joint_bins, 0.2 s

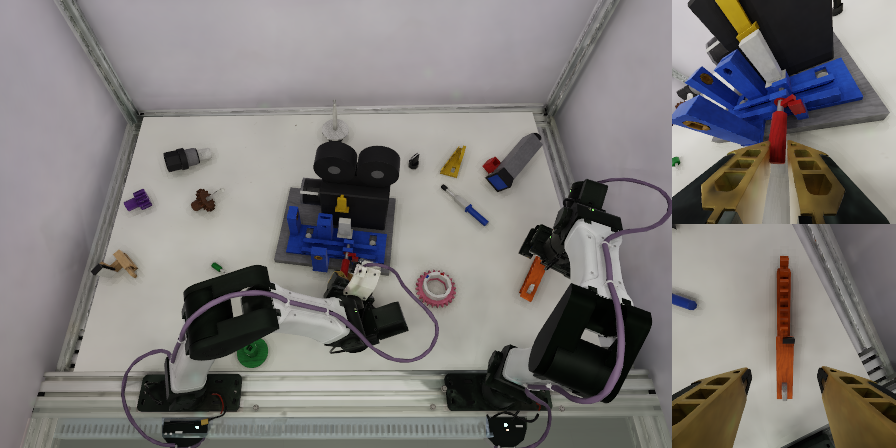R joints -25 78 53 -50 3 7, 245 -428 94, 20 -15 -97, -54 -84 2, 63. L joints -76 115 60 -22 -61 -45, 232 -3 45, 88 11 -47, -12 -89 -44, 16. Camera -159 -4 966, 49 2 -87, 0 -100 -2

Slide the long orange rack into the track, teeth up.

128 128 128 128 128 128 173 131 117 112 155 140 125 0
